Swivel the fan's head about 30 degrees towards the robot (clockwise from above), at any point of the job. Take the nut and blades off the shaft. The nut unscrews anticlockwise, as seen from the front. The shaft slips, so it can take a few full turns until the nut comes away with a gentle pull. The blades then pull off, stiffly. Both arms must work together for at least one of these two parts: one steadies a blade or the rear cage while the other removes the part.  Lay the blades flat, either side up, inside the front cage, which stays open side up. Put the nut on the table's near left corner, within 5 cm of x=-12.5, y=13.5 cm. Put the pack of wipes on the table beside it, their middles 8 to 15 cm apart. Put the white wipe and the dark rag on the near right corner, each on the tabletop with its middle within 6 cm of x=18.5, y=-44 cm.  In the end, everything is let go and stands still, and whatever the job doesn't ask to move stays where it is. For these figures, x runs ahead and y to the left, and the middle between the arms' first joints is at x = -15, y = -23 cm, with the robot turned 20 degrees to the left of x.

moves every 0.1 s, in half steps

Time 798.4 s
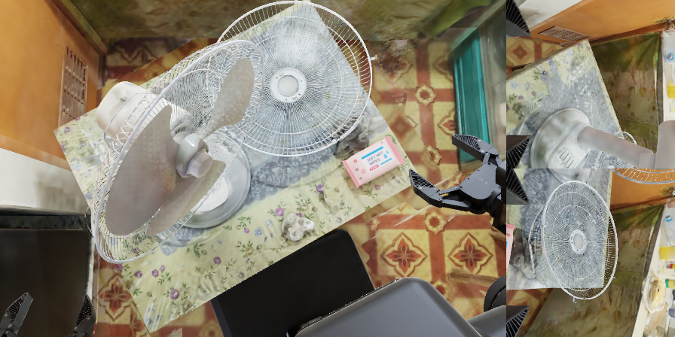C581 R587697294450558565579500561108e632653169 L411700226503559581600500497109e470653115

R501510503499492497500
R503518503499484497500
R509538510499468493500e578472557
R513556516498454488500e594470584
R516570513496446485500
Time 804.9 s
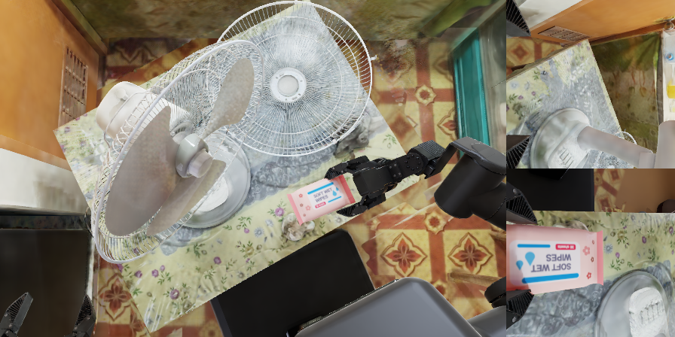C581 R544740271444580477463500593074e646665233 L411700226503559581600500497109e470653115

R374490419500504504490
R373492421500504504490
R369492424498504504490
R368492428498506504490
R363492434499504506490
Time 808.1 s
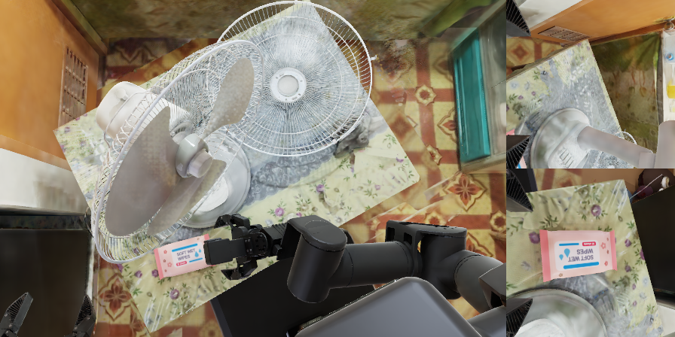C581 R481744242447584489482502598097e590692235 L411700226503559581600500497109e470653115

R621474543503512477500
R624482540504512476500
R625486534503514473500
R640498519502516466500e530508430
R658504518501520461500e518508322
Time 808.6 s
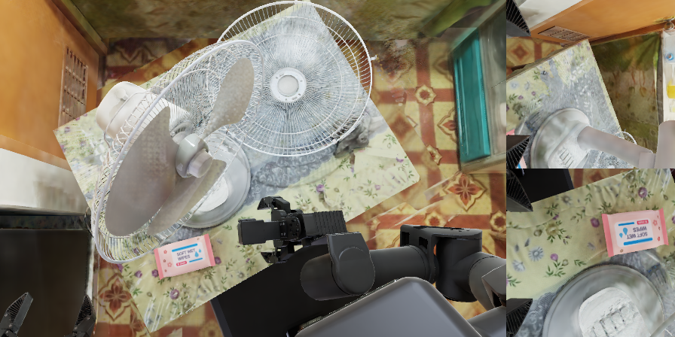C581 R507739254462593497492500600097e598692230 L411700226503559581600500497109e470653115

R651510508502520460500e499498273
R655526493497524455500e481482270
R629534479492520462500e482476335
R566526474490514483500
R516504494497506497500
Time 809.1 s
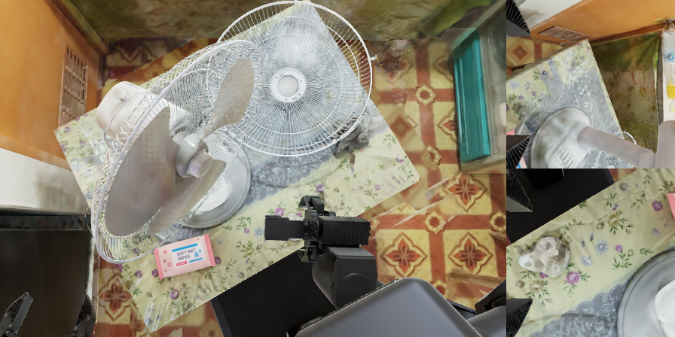C581 R530742254484599501504499600097e596690198 L411700226503559581600500497109e470653115

hold
hold
hold
hold
R496518498
R494538499
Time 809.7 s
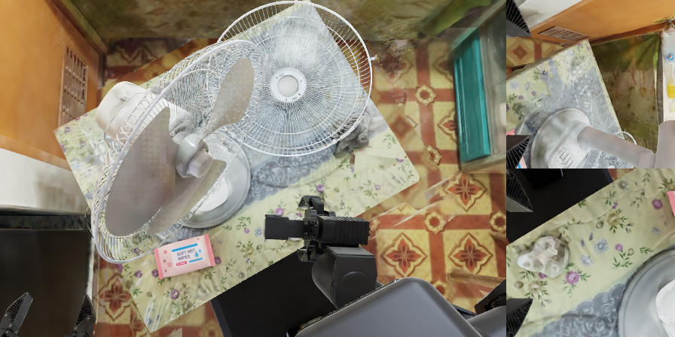C581 R530744254484599501505500600097e595690198 L411700226503559581600500497109e470653115

R492564499
R489580500e512510538
R491572501499502497500e513512545
R493558506
R492538503
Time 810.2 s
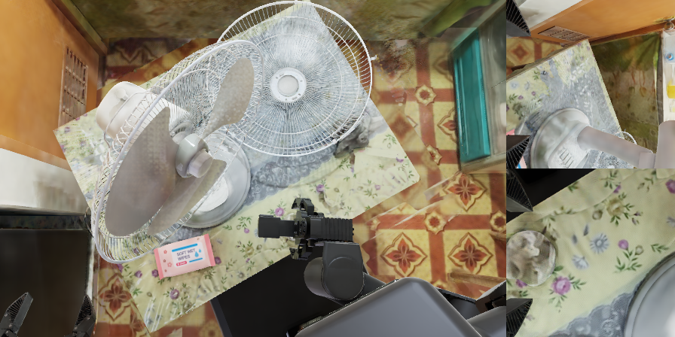C581 R528761254485599501506500600097e596691203 L411700226503559581600500497109e470653115

R498526499e510504526
R497510501e512504527
R500502504
hold
hold
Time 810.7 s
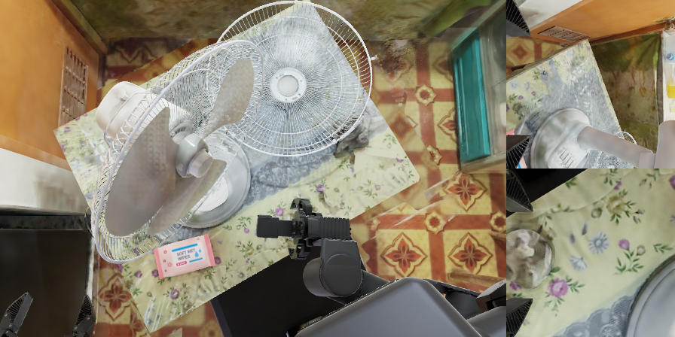C581 R527763254485599501506500600097e597692206 L411700226503559581600500497109e470653115

hold
R500502500500500500460
R500502500500500500460
R500500500500500500462
R500500500500500500479
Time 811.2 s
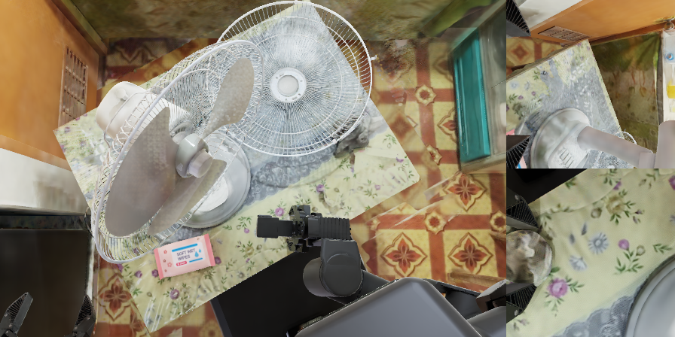C581 R527763254484599501506500600065e597692206 L411700226503559581600500497109e470653115

R502502501500500500489
R502502501500500500489
R502502501500500500489
hold
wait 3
R502482501
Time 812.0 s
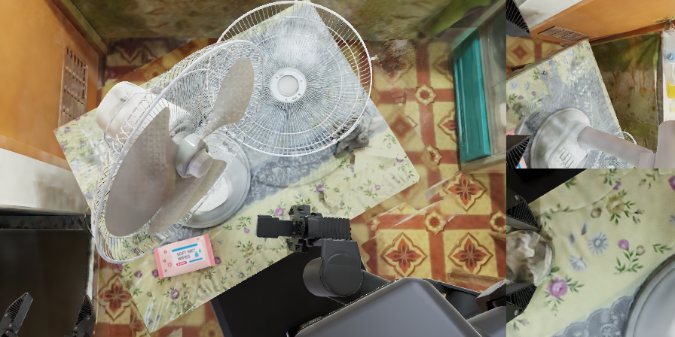C581 R527762254485599501506500600065e598692207 L411700226503559581600500497109e470653115

R502462501
R522434516502508501490
R544416530502516501490
R581442554502526501490
R609476571501534503490
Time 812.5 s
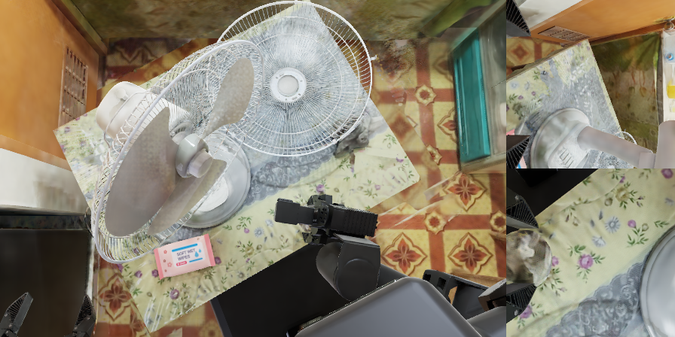C581 R539748261484599503519501598065e603691209 L411700226503559581600500497109e470653115

R628494577500540500490e545486480
R627496579503540499490e531488474
R628500572500540500490
R630498573501538498490
R630496578501540498490
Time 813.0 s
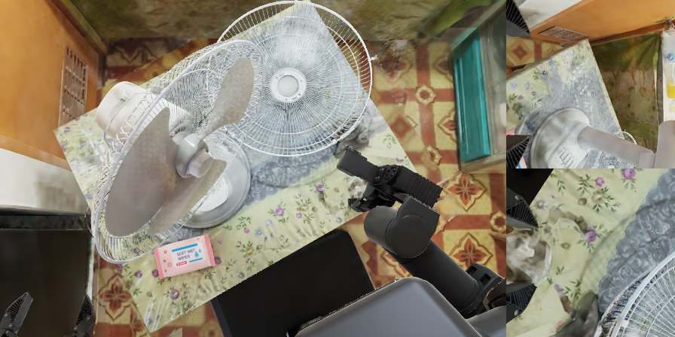C581 R570748280486599507551501586065e613689209 L411700226503559581600500497109e470653115

R628496577501540498490e517496516
R617518572503534497490e504500511
R598538560503530499490
R555554530500518500490
R519564511500508500490
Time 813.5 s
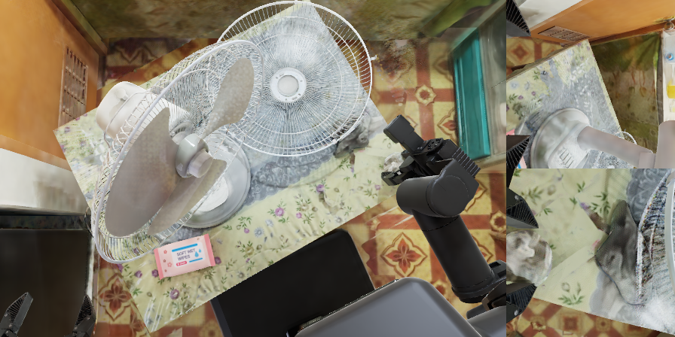C581 R593757294490599512569499572065e614689211 L411700226503559581600500497109e470653115

R499552497e490502493
R502532496e506498502
R502512501
R501504498
hold
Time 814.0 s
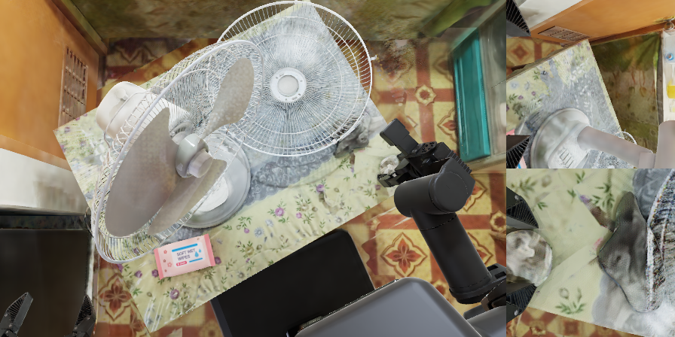C581 R593762293489599511570500571065e613689210 L411700226503559581600500497109e470653115

hold
R500500500500500500514
R500500500500500500514
R500490500500500500511
R500482500500500500505
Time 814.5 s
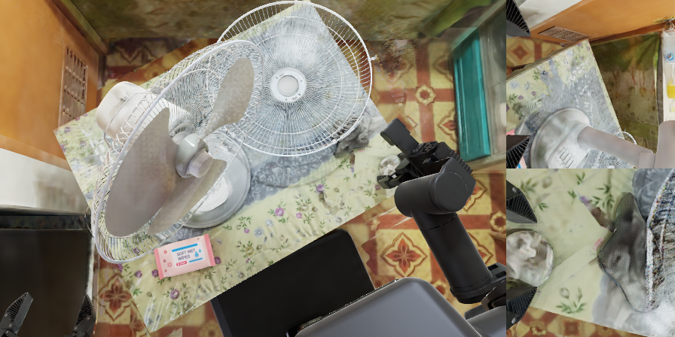C581 R593762293489599511570500571076e613689210 L411700226503559581600500497109e470653115

R498446499
R497412497502502501500
R474422500517520505500
R448450499529538508500
R426478485527544514500
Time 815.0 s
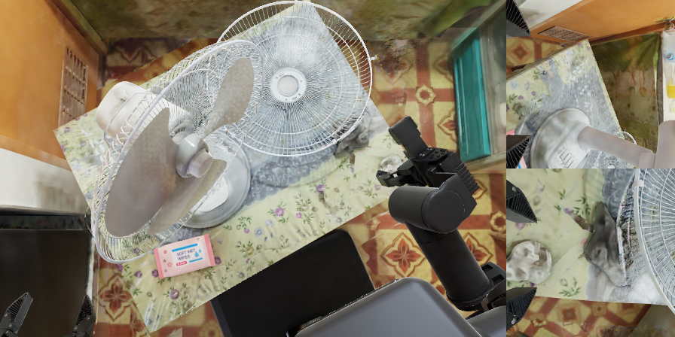C581 R588746294491596527582492556077e611689207 L411700226503559581600500497109e470653115

R427488488529546514500
R429494487530538517500e468480417
R455494489518532508500e507480442
R448490489525544508500e526474444
R434484487533556510500e538464432
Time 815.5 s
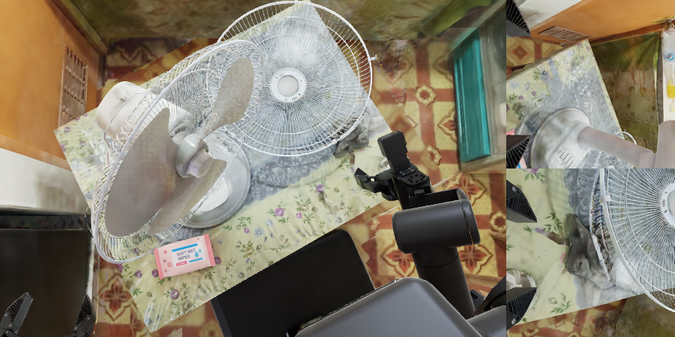C581 R577748294491590543592491538077e602688194 L411700226503559581600500497109e470653115

R419478485540570513500e537456418
R414472476542582518500e529454417
R421478462540594524500e519458425
R439490445530592526500e508468440
R457506434518584523500e498478458
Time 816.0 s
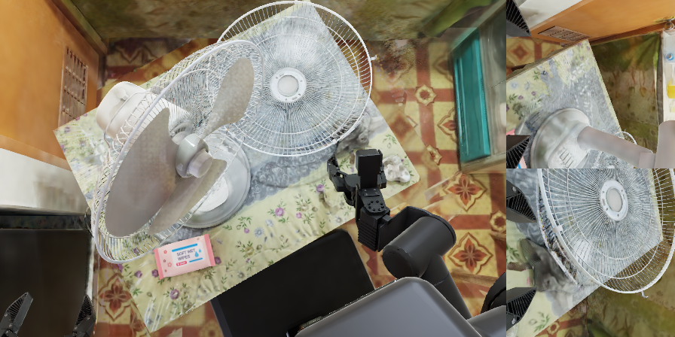C581 R563742299500573569599492508077e605683186 L411700226503559581600500497109e470653115

R472520438506556516500e501490483
R474518460501522509500
R487504490
Re506502507
Re506502507
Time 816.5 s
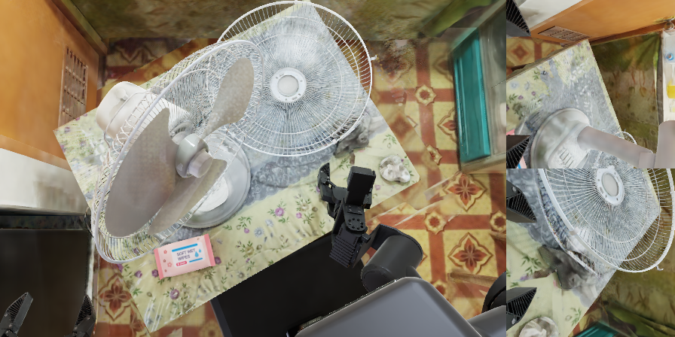C581 R559744291513571569598500482077e605682184 L411700226503559581600500497109e470653115

hold
hold
hold
R501514513
R503528528
R513544547501498498500e524522556
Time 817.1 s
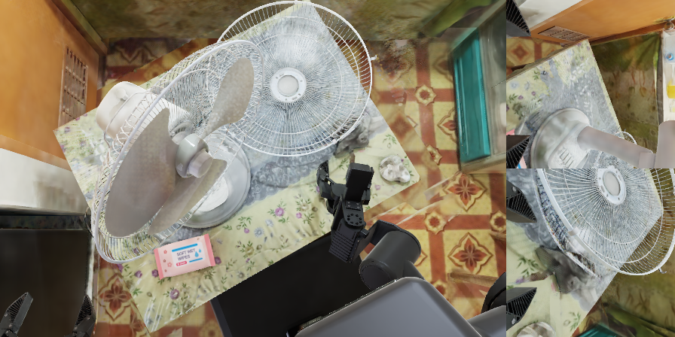C581 R559749294512571569599500483077e605684187 L411700226503559581600500497109e470653115

R514554558501496498500e532524573
R517548557503494497500
R512540549
R511528531500498500500e521508546
R507516520e530504546
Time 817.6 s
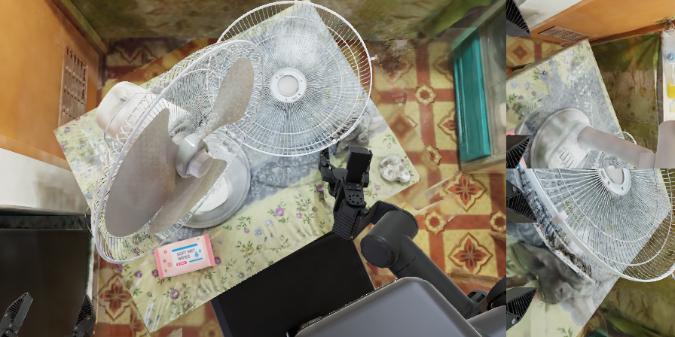C581 R562759304510571570599500486077e610688200 L411700226503559581600500497109e470653115

R503506512
R498502504
hold
hold
hold
R502500501500500500460
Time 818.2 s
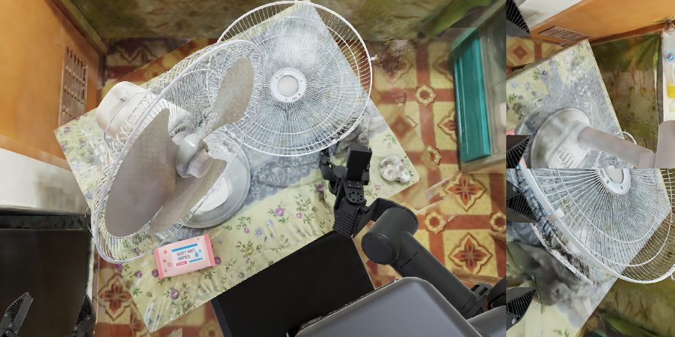C581 R562759305510571570599500486073e612688203 L411700226503559581600500497109e470653115

R500498500500500500460
R500498500500500500460e515498515
R500498500500500500463e513498514
R499500502501498498475
R498500499500500500480
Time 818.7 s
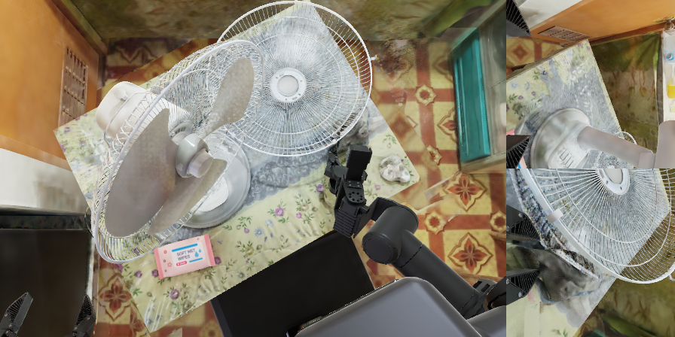C581 R562759306510570570599500487035e614688204 L411700226503559581600500497109e470653115

R501500498500500500480
R498496484500496500466
R496492470500490500466
R502488435500474500466
R513484410500460500490e609436475
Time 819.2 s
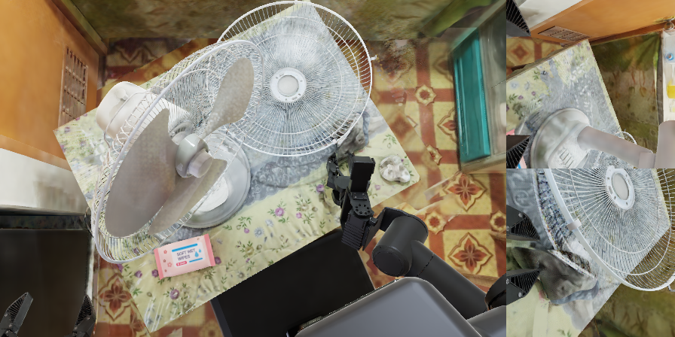C581 R561756298500570572600501499035e623682202 L411700226503559581600500497109e470653115

R533494399497452497490e629412484
R544500402497448497490
R555506408499452497490
R558508412499458497490
R554516425497474497490
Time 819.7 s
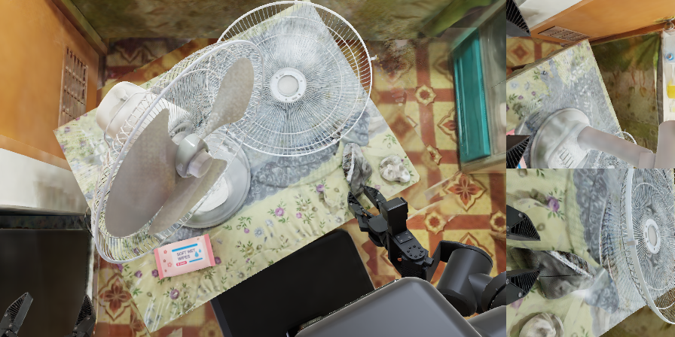C581 R571756276472570566592501539035e648661201 L411700226503559581600500497109e470653115

R549520443497488497490
R533516464e508478482
R523512477e502488481
R513504490
R506502496
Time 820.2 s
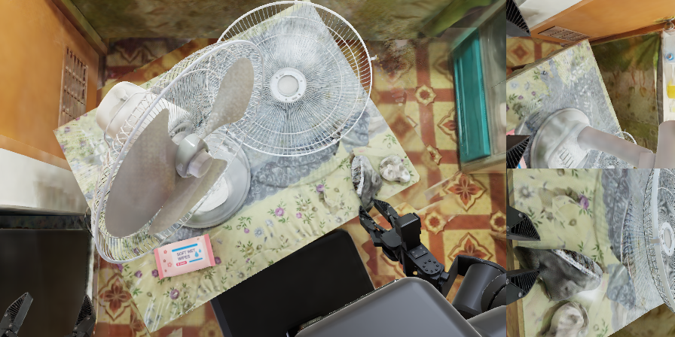C581 R577759269470571564591500542035e651655199 L411700226503559581600500497109e470653115

hold
hold
hold
hold
hold
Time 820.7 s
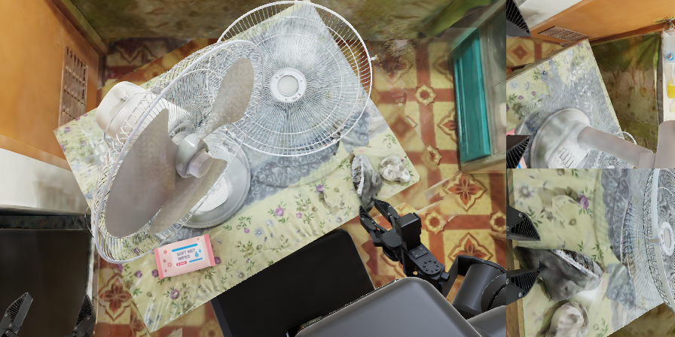C581 R577759269470571564591500542035e651655198 L411700226503559581600500497109e470653115

hold
hold
hold
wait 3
R500500500500500500514 L500482504499502502460
R500500500500500500512 L503464508501504503460
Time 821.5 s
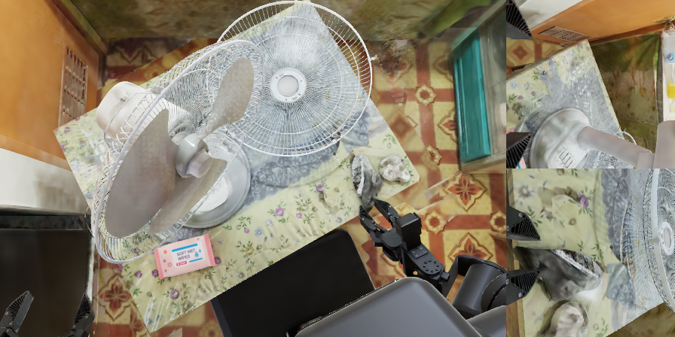C581 R577759269470571564591500542039e652654199 L411698227503559581600500496096e469652115

R501492498500500500510 L505420518501512507460
R502482494 L505390524500516511460
R496440494503500503500 L504368530502518516474
R491404496505500504500 L504366530503516514484
R450396509515498520500 L504362532503516514494
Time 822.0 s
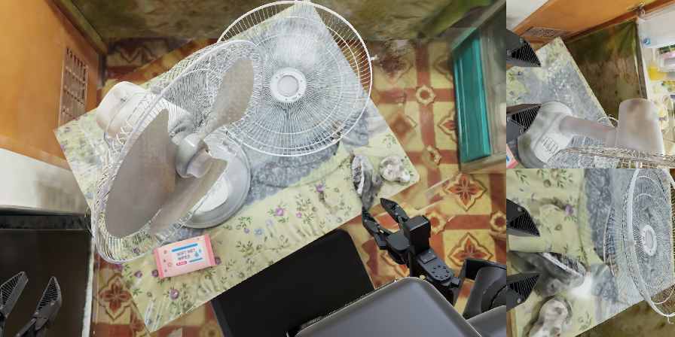C581 R575745269468567567591502542046e654649199 L414670233510559580598507483047e457647117

R416402518525496533500e485504463 L504360532502518516500
R401414523530498537500e463536449 L511362535502518516500
R398418530533498540500 L515364537504518517500
R395420531533498540500 L527368544504518517500
R395420531533498540500 L537372551504518515500
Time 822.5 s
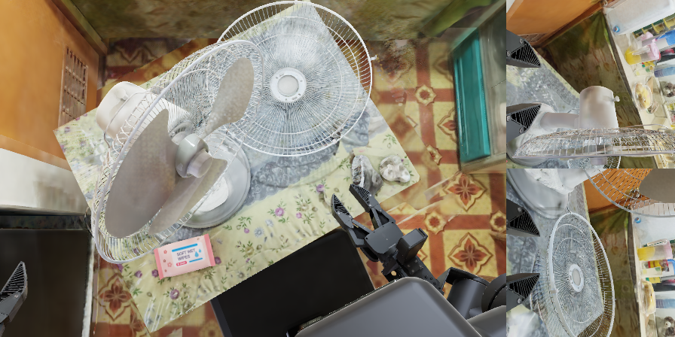C581 R550722275448531580585519548046e645659191 L419637243516559579592519467046e434637129

R392416528533496540500 L555384559504520515500
R393416526533496540500e410580481 L565392561504520515500
R392412519533498540500e401578488 L583412566503518514500
R395412516532500538500 L594428571503516514500
R395408507532496538500 L604446571503518514500
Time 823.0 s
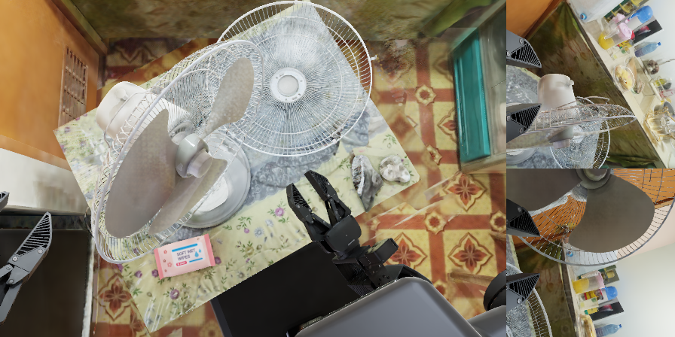C581 R523700279442487581575531559046e623677189 L440615260522560577583530453046e416618150

R395406501530496537500 L606456572502516512500
R396406494529496534500 L602466568501514509500
R396404488529496534500e397552558 L595472563501514509500
R405410488528498532500e401544568 L576476550501512507500
R409412485527496529500 L563482540499510506500
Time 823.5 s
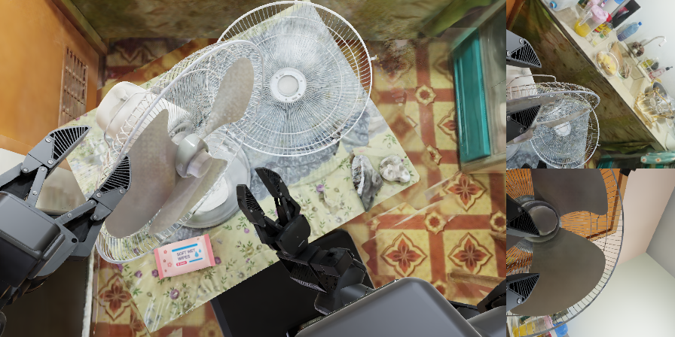C581 R499677276449451571563535569046e598690200 L463608275526561575575536444046e412600171

R427428488520496524500 L539488526500506504500
R440444492515498520500 L526492516
R459462495510498511500e467512577 L511494509
R468470493510496507500 L505496504
R485486494506496502500
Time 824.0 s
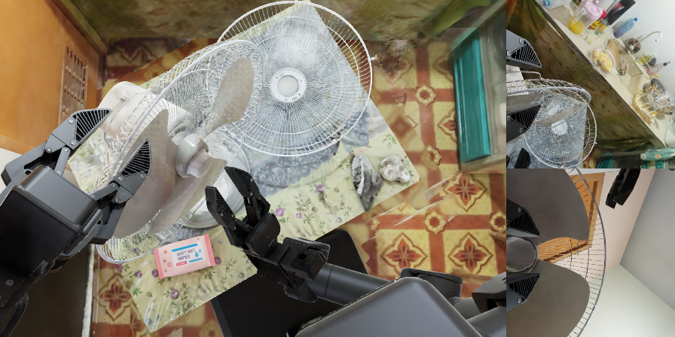C581 R488666275455438565558535574046e586693214 L468606278527562574573537443046e412595176

R494494499
hold
hold
hold
hold
R500500500500500500519 L506514516
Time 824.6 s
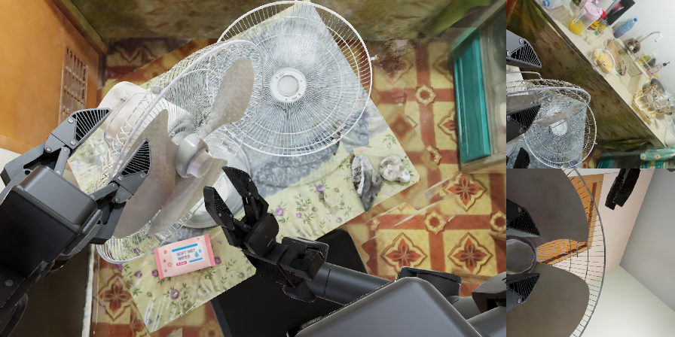C581 R488666274455438564557535574048e585693215 L468606279527561575573538443046e412595177

R500500500500500500519 L513526532
R487502510500500500514 L521552553
R473504517500500500505e477500553 L525566569
R465500522e469498572 L525572568
R459498519 L525568563
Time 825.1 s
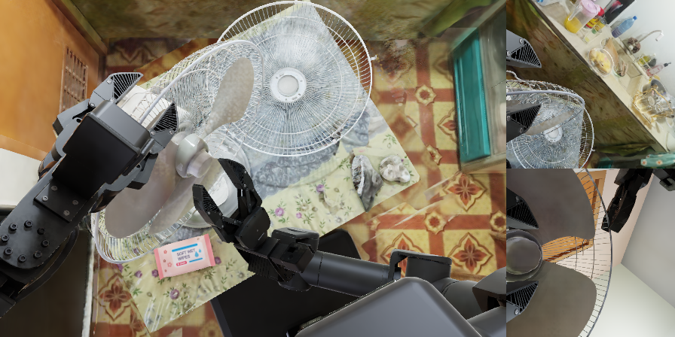C581 R483667278455439565558536573063e582693223 L473617294526561575573538443046e412595185

R470498515 L519554552
R479496508e479494543 L515546541
R490498502e490494539 L510528528
R494498499 L506522516
L501510507
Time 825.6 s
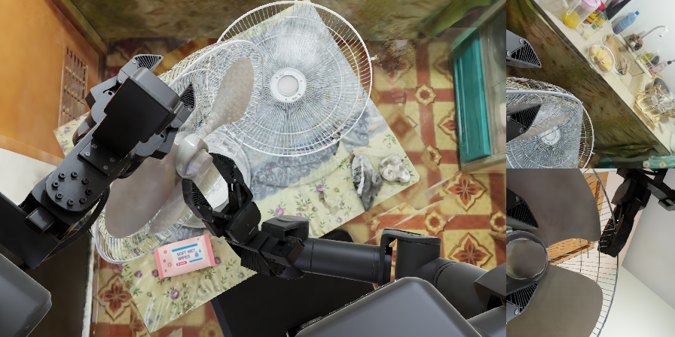C581 R479666280455438564557535574063e578692231 L476625302527561574573538443046e413596193

L499506502
hold
hold
R500500500500502500479 L499502502500500500460
R500498500500500500479 L499502502500500500460
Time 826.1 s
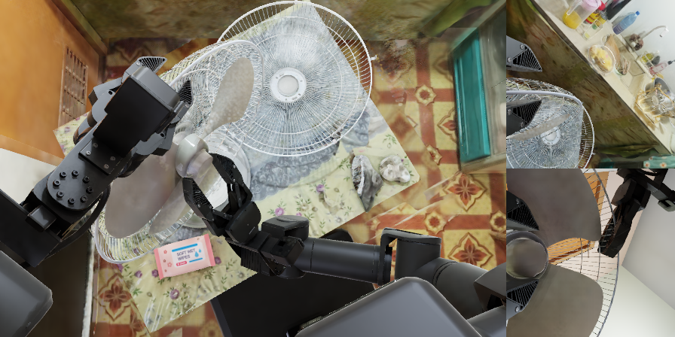C581 R479667280455438564558535574054e579692232 L476625302526561574573538443031e413596193

R500498500500500500484 L500502500500500500464
R501500498500500500494e500496526 L501502498500500500475
R500500500511498494500e513494545 L500502500500500500474
R499500497524496484500 L500502500500500500474
R499500497547492466500
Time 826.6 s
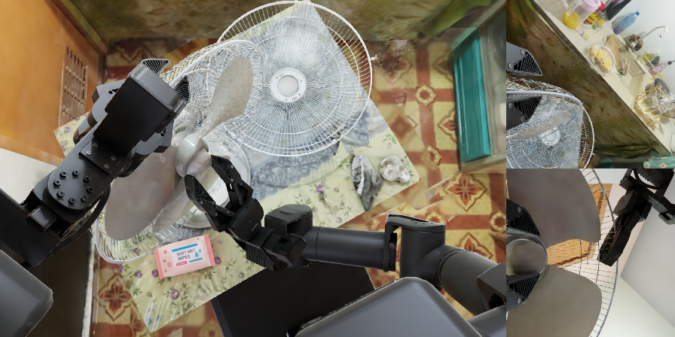C581 R479667280449435556558521578046e583690240 L476625302526561575573538443026e413596193

R497500497565490454500
R497498497577488448500
R497496497580486445500
R500496496583486444500
R500498496582486446500
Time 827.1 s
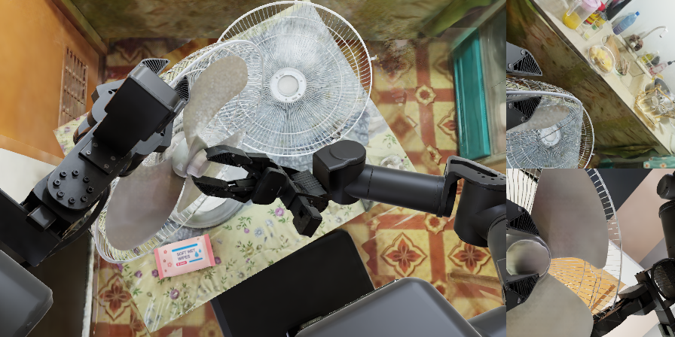C581 R478668279415448505540442571046e606679261 L476625302526561575573538443026e413596193

R500498496582486446500
R501498494582484446500
R501498494582484446500
R501500494582486446500e534428543
R502500494582486446500e516436539
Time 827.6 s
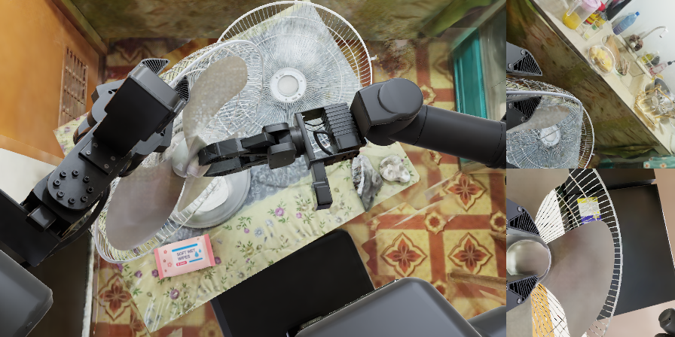C581 R478668279403499476496402519046e620660275 L476625302526561575573538443026e413596193

R502500494579484447500
R502502494580484445500
R503502497582484446500
R503502497582484446500
R503504499582484446500
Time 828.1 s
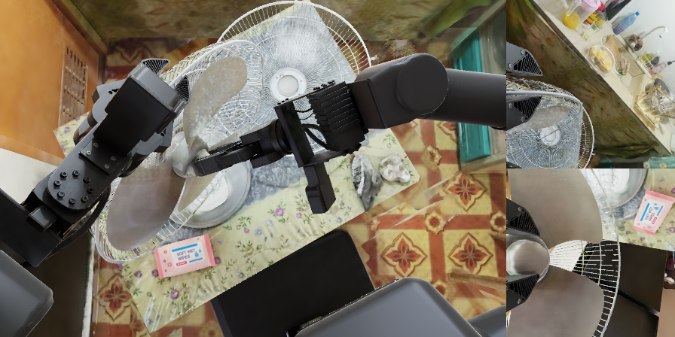C581 R479669278425565490450434445046e608641289 L476625302526561575573538443026e413596193

R502504501583484444500e385438544
R501502503580484445500e368436533
R499498502579484447500
R498496504580486445500
R498494506579486447500
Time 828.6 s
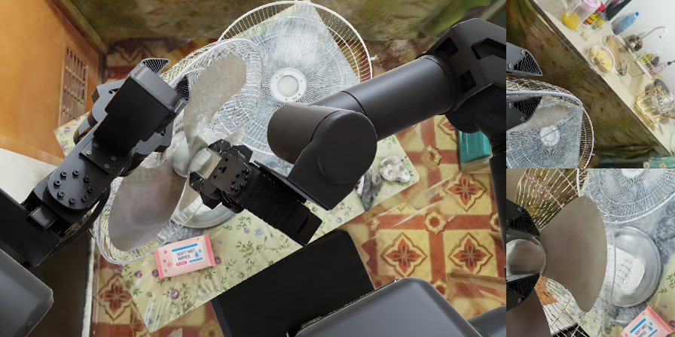C581 R480671279464584540445515418045e577624295 L476625302526561575573538443026e413596193

R496494505576486450500
R494494504554490465500e400404464
R495496502536492476500e438414467
R499494502520496489500
R499496497507498499500
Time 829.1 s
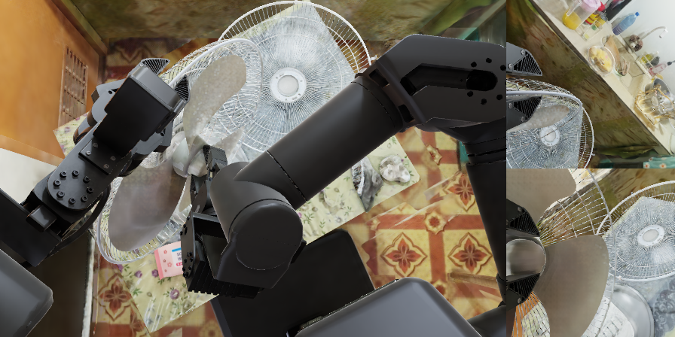C581 R481670280480572566459555428045e557606288 L476625302526561575573538443026e413596193

R502496494e501458492
R505496493e502444490
R504496495
R501496498
hold
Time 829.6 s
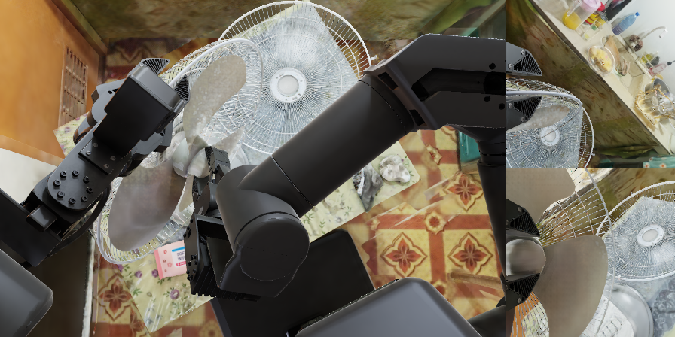C581 R481670279480572567459555428045e558600287 L476625302526561575573538443026e413596193

hold
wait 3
R508498492500500500460
R516496487500500500460
R527498477481502514460e549474512
R537502470463506525460e592482529
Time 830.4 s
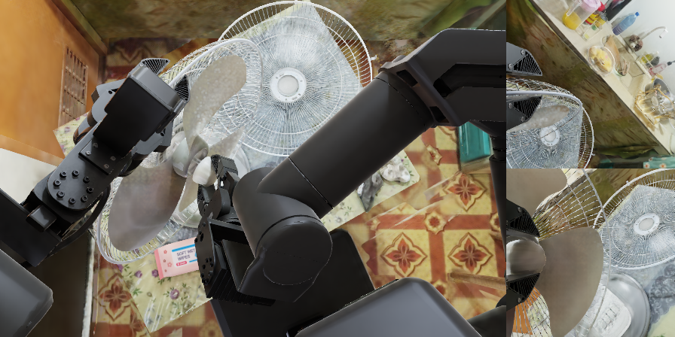C581 R485670275475576560455545423044e565599289 L476625302526561575573538443026e413596193

R538502482451510533460
R529508482441510540490
R528510486438512543490
R529514484436514542490
R529518484434514541490
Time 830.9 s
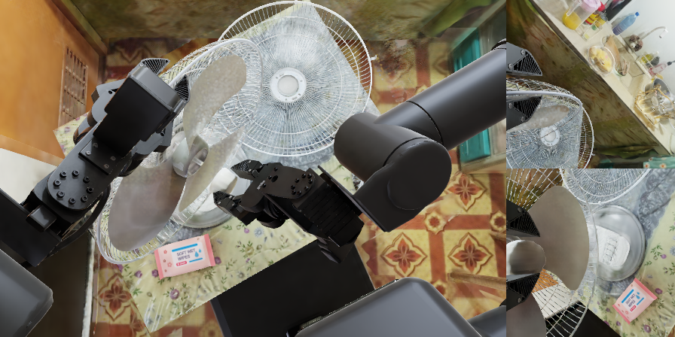C581 R490671270450584523443488419044e598611295 L476625302526561575573538443026e413596193

R529522484434514541490
R528526486437514540490e636588447
R527530483437514540490e618580438
R524536480433512539490
R526540481434512537490
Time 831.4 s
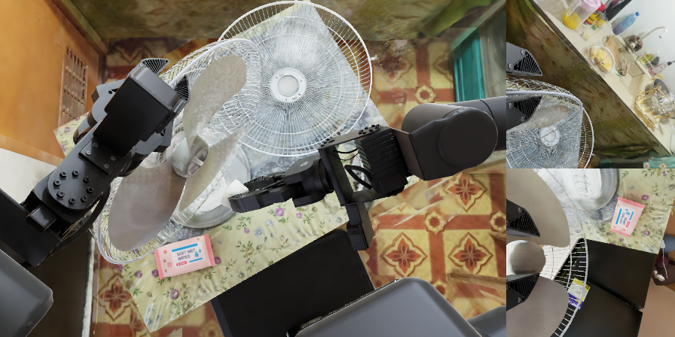C581 R494674264418554483458422454044e631631282 L476625302526561575573538443026e413596193

R525548482434514537490
R523552477434514537490
R516562472433516530490
R511566465429518524490
R497574455425520511490e490582467
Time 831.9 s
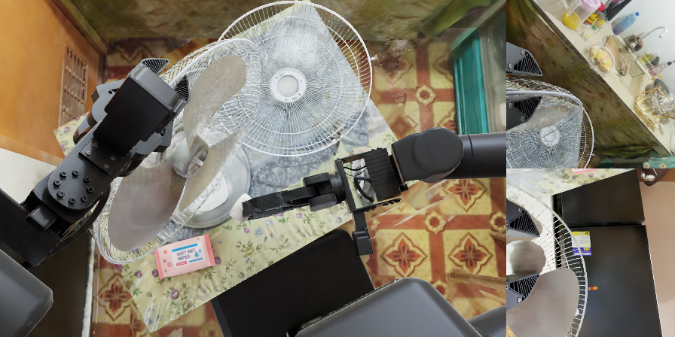C581 R497684258404512476485402513044e637644273 L476625302526561575573538443026e413596193

R489580450425522503490e485588463
R478580445425526492490
R471586440426524479490
R464584432430522470490
R460580431434520465490
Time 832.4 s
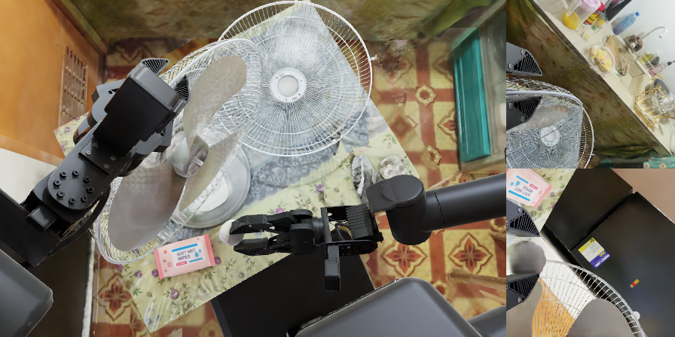C581 R489705247402517493483433572044e630663265 L476625302526561575573538443026e413596193

R454576426434518461490
R447578425435516459490
R435576422440516461490e425586446
R428580419445516461490e406592431
R417574414454514465490
